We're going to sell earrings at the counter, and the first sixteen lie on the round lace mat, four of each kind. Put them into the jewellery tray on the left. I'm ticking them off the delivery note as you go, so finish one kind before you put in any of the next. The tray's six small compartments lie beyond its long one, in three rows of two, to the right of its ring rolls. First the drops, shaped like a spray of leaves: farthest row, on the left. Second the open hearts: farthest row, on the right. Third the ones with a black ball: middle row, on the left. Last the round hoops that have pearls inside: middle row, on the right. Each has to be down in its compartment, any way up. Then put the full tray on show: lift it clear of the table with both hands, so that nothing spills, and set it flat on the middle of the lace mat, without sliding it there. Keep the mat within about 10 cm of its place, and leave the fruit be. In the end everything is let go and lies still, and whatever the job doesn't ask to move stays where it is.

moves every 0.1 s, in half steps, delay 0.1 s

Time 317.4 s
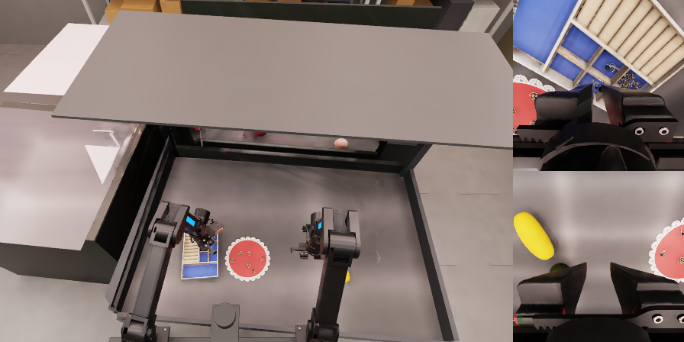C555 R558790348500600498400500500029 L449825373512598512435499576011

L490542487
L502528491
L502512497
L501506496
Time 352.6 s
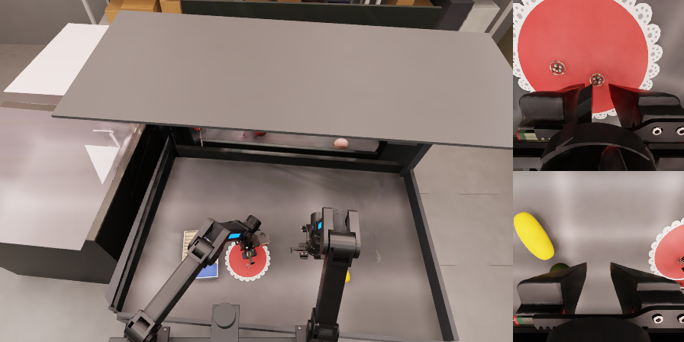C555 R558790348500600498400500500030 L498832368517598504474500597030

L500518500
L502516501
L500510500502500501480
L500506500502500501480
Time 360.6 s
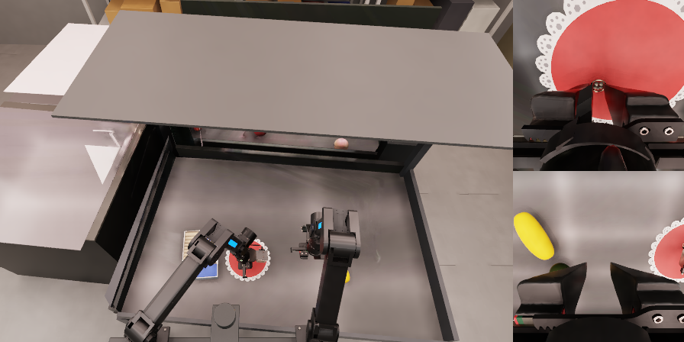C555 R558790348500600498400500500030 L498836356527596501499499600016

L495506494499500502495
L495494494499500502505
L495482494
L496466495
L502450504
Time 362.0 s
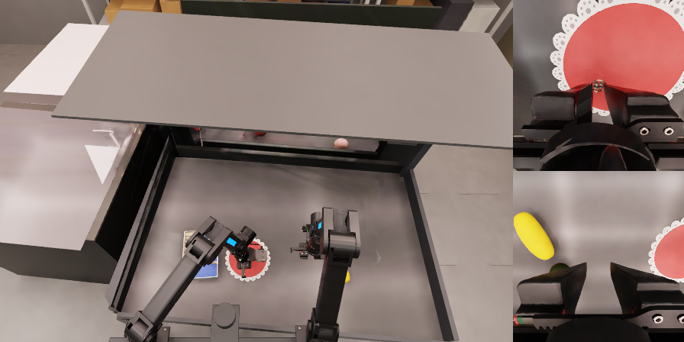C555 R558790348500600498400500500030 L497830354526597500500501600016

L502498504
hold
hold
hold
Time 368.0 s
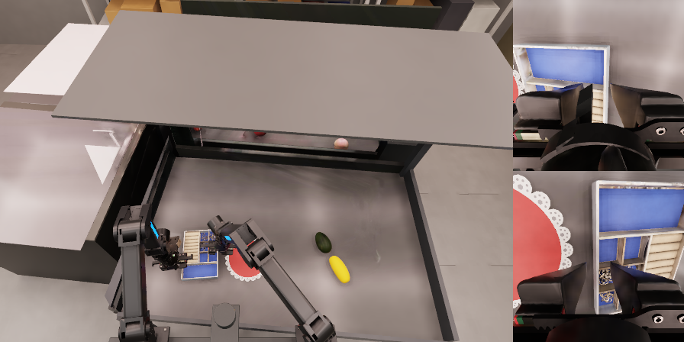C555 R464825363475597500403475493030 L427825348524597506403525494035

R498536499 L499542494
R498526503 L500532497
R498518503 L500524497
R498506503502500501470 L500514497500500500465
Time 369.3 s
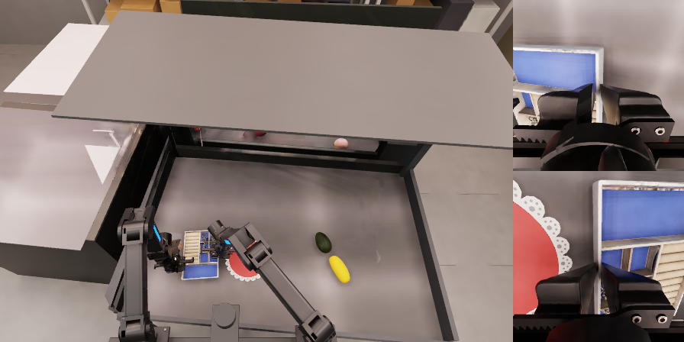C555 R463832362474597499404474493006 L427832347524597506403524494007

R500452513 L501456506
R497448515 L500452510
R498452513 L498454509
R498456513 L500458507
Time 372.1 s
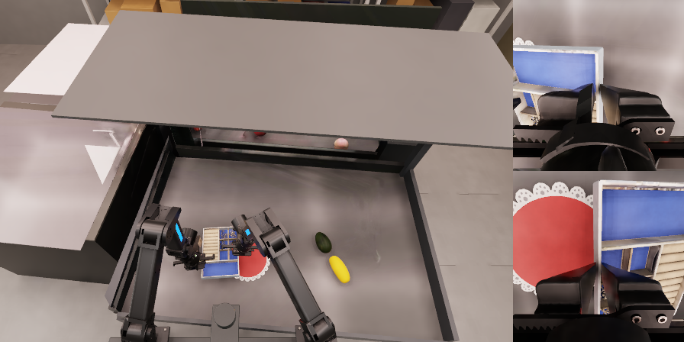C555 R488819361475597499404475493006 L452819346525597506403526494007

R597500500 L598502492
R596502499 L598504492
R584526497 L587528490
R574548495 L576552489
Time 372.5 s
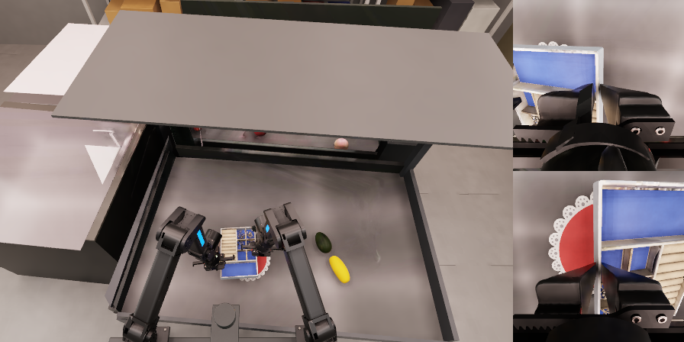C555 R508819360474597500404475494006 L471819346525597507403525495007

R539562494 L541564488
R511562496 L514566488
R494546501 L498550493
R493530502 L495536496
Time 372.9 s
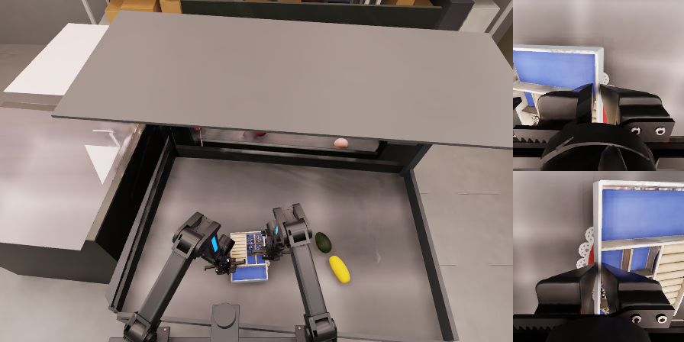C555 R516829359475597499403475493006 L480829345525597506403526494007

R493514500 L495520496
R493506500 L496512495
R494506495 L494510491
R494506495 L494510491
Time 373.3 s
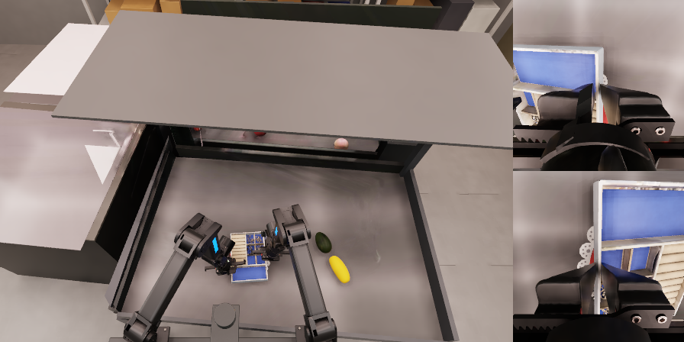C555 R516831360475597500403475492006 L480831346525597507404526494007

R494506495 L494510491
R494504495 L494510491
R495504494 L494508491
R495504494 L496506492
R495502494 L496506492
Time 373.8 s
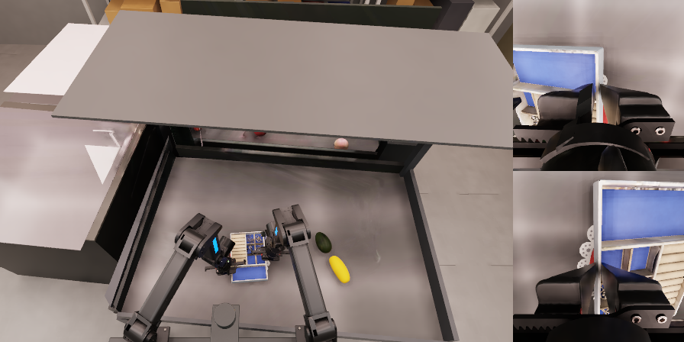C555 R516832361475597501403475492006 L480832346525596508403526494007

R495502494 L496504492
R495502494 L496504495
R496502495 L496502495
R495502496 L496502495
R496502495 L496502495
R495502494 L496502495
R495502494 L496502495
R495502496 L496502495
R495502496 L498502496
R496502495 L498502496
R496502495 L498502496
R495502494 L498502496
R496502495 L498502496
R495502496 L498502496
R496502495 L498502496
R495502494 L497502498
R495502496
R495502496
R496502495499500502524 L498500499499500502530
R495502494499500502524 L498500499499500502530
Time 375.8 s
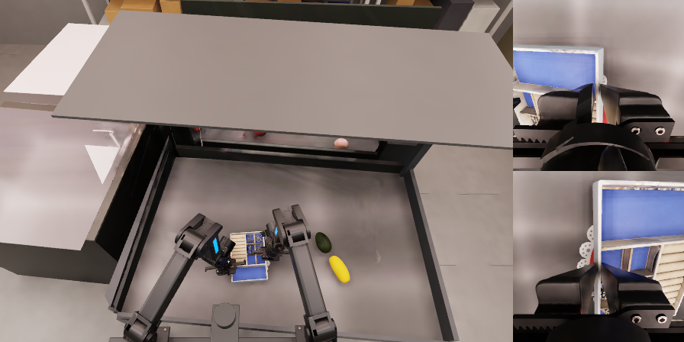C555 R516832361475597501404475492009 L479832345524597507403524493011

R499500492497500500517 L503496510503500500521
R502498491 L516486539513498492500
R503498492 L515488536512498494500
R501498496 L509490524508500496500
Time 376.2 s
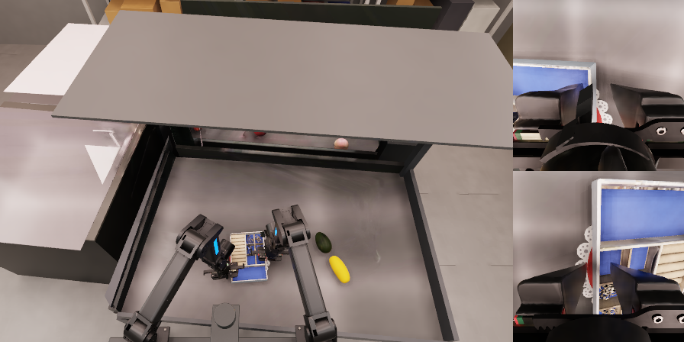C555 R515832360474596501404474492029 L478834342522597503403523493035

L505492514
R500474500 L504472505
R502448501 L502448501
R512414504 L488418499
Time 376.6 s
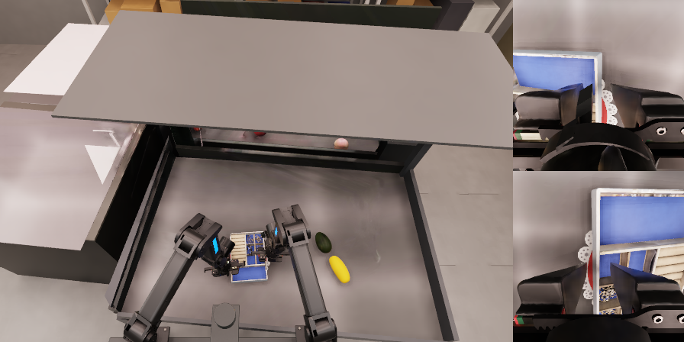C555 R516830359474597500404474492029 L479829344524597506403524494035

R523396502 L476400495
R550400497 L450404490
R569412491 L429414485
R567434487 L431438482
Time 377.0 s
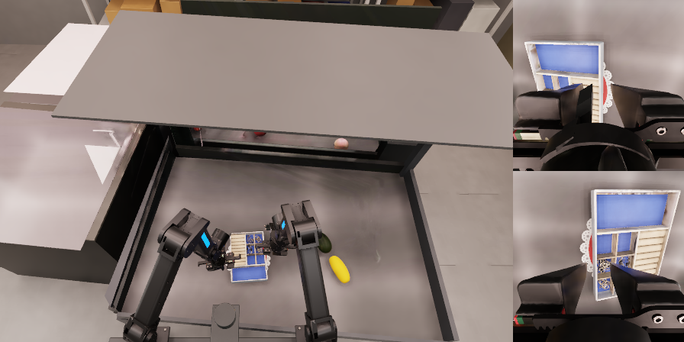C555 R522811359474597501404474493029 L473811344524597507403525494035

R553448489 L447450484
R525472493 L475474487
R507488498 L493492492
R498498499 L501500496
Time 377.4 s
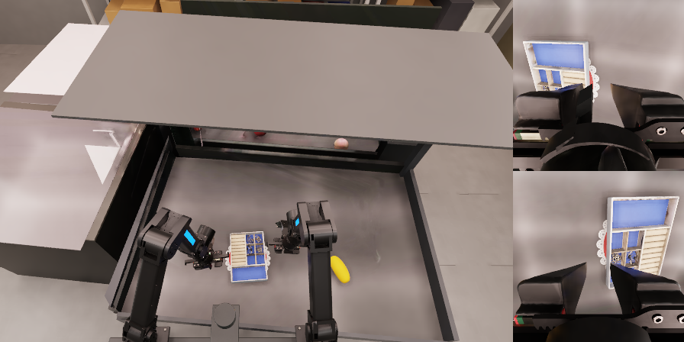C555 R530802358474597500404474494029 L464802343524597507403524493035

L501500496
L501500496
hold
hold
hold
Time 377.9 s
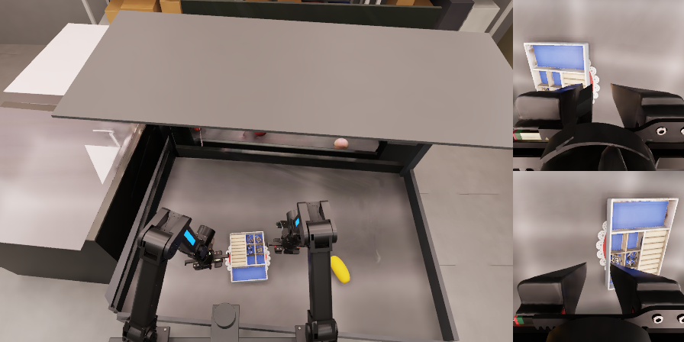C555 R530802358474597500404474493029 L464802342524597506403524494035

hold
hold
hold
hold
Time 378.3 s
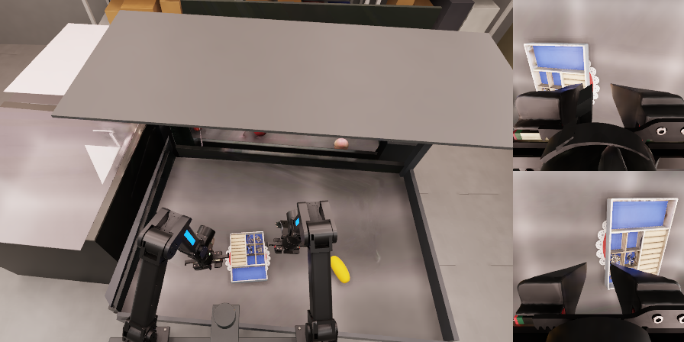C555 R530802358474596500404474493029 L464802342524597506403524494035

hold
hold
hold
hold
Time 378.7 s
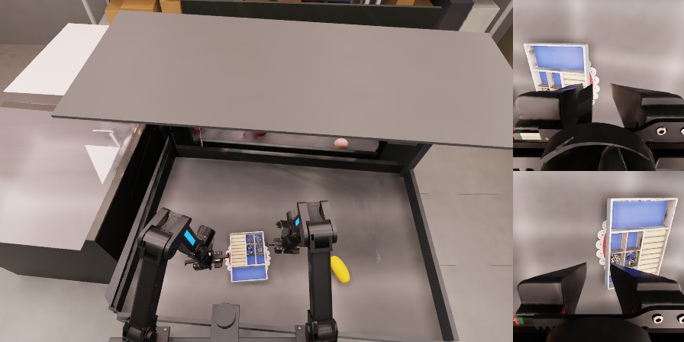C555 R530802358474596500404474493029 L464802342524597506403524494035

done
